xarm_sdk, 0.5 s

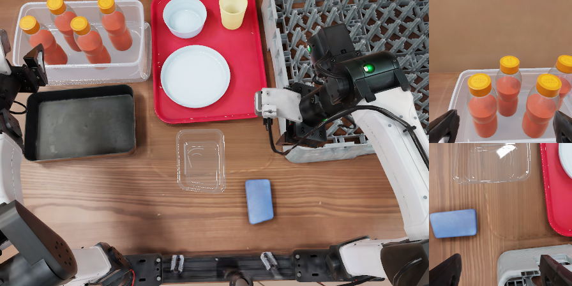R 263 -108 225, 2 42 -91, 100 -6 -1, 59. L 439 410 247, 95 -8 -29, -8 -100 2, 74. Camera 24 31 890, 30 -1 -95, -3 -100 0
right.set_servo_cartesian([262.6, -107.7, 225.5, -179.6, -24.6, 86.6])
right.set_gripper_position(518)
left.set_servo_cartesian([438.7, 410.1, 247.0, 175.4, -72.8, -0.1])
left.set_gripper_position(652)

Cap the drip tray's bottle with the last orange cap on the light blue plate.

finish()
